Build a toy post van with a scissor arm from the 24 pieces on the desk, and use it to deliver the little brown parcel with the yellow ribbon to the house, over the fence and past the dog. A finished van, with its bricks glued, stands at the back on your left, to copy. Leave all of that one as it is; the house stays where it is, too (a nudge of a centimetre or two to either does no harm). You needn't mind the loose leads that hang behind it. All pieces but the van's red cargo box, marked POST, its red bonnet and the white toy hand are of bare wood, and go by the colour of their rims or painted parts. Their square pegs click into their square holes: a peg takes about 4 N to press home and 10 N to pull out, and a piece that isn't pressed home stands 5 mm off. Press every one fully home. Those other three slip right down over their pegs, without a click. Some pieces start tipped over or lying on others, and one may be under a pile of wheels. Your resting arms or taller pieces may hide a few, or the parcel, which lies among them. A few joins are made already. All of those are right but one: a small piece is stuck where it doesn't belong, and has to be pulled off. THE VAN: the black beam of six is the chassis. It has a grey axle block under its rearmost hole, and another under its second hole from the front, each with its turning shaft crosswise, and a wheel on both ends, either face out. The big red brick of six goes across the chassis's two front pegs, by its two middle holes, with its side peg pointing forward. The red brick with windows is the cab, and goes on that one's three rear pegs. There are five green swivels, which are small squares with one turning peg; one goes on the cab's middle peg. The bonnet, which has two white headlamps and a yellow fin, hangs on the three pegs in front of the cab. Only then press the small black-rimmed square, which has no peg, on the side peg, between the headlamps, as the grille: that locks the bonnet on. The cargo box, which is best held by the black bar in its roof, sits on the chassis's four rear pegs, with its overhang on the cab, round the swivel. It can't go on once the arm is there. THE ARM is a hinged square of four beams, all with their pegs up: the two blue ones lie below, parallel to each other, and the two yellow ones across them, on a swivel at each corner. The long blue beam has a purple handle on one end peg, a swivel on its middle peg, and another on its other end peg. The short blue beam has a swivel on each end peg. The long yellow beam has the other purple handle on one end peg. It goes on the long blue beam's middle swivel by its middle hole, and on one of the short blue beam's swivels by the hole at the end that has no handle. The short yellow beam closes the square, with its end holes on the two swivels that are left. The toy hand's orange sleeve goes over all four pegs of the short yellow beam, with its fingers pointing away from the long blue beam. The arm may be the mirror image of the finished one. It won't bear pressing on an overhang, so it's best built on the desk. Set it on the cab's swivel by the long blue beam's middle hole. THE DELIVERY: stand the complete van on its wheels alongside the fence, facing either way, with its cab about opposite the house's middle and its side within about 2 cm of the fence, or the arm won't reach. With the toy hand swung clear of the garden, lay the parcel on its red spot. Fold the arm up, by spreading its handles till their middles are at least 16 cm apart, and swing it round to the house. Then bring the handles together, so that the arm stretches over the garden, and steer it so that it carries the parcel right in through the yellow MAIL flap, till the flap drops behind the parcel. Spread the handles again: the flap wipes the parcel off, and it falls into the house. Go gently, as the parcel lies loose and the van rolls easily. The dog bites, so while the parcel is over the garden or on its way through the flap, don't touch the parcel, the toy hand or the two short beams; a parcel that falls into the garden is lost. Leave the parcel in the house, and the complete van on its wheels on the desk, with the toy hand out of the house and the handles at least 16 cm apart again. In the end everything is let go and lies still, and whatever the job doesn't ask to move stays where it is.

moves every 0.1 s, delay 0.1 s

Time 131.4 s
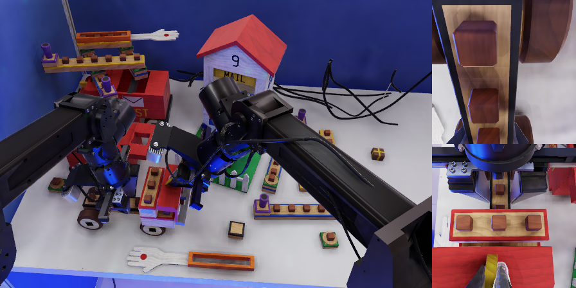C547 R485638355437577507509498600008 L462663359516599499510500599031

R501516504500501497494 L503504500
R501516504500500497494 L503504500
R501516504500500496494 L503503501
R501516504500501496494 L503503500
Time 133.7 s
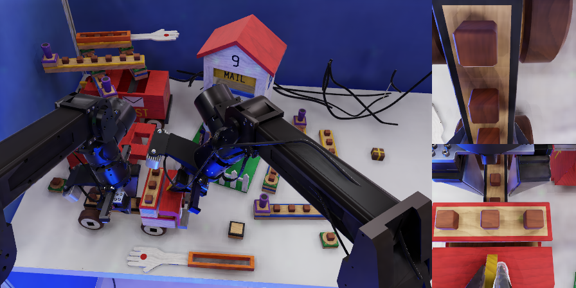C547 R485644357440580507509498600008 L462663359516599499511499599031

R500506500 L501504500
R500504501 L501504500
R500502501 L500504501
L500504501
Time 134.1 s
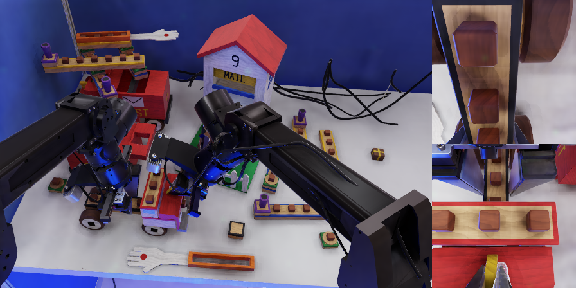C547 R485646357440579506509499600008 L463663359516599499511499599031

L500503500
L500503500
L500504500
L500504500
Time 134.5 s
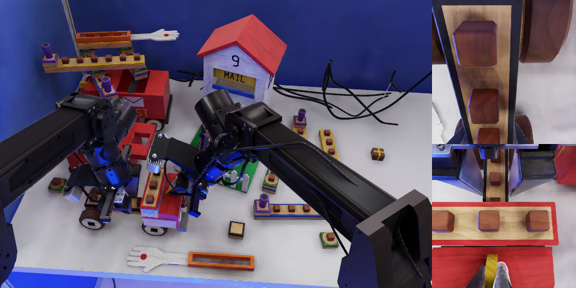C547 R484646357439579507509499600008 L463663359516599499511499599031

L500504500
L500503500
R500500500500500500515 L500503501
R500500500500500500515 L500504500
R500500500500500500511 L500504500
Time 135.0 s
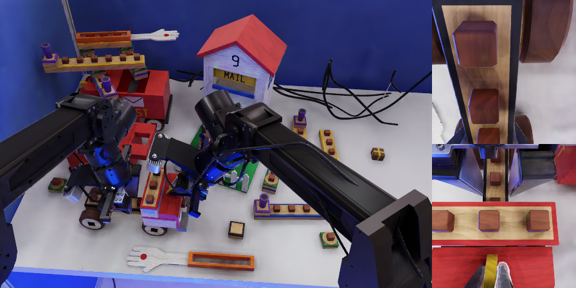C547 R484646357439579507509499600015 L463663359517599499511499599031

L500504500
L500503500
L500504501
L499504501
R505493499 L500503500
R511486498 L500503500
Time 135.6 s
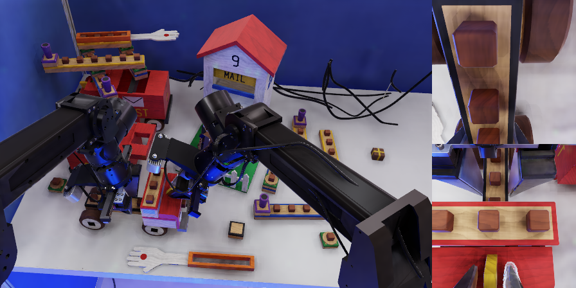C547 R485646357439579507509499600021 L463663359517599499511499599031

R517483496503497497500 L500504500
R521482496507493495500 L500504500
R525499494516479486500 L500503501
R528514493523467478500 L499503501
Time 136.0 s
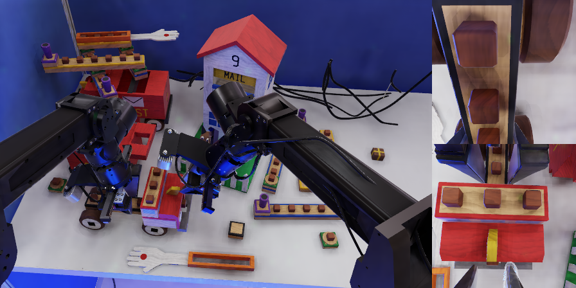C547 R491642356443582508503492600021 L463663359517599499511499599031

R532525490526455471513 L499503500
R534526489525449467513 L500504500
R535522489521445467519 L500504500
R536520489518443467512 L499504501
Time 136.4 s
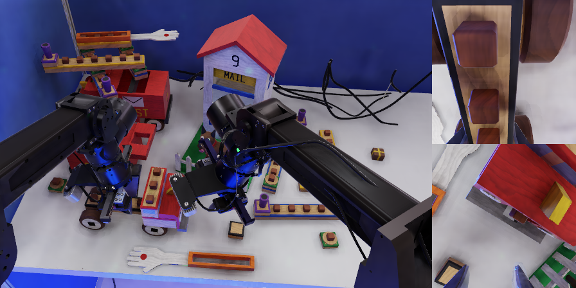C547 R502650353469594510446474580035 L463663359517599499511499599031

R535517490512446469506 L500504500
R531513491508450471500 L500503500
R521512494503466480500 L500504501
R513513496501480488500 L500504500
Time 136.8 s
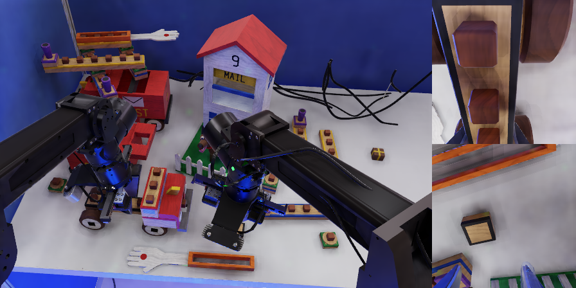C547 R514656350496599513404492528044 L463663359517599499511499599031

R506509498500491495500 L499503500
R503504499500496497500 L499504501
L500504501
R502501499 L499503500
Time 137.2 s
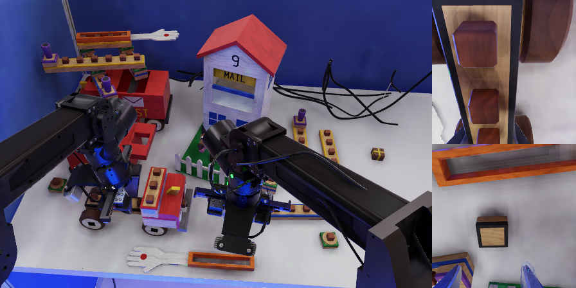C547 R516659350501599514401498517044 L463663359517599499511499599031

R501501498 L499504500
R501501498 L499504501
R501500498 L500504501
R501501498 L500503500
L499503500
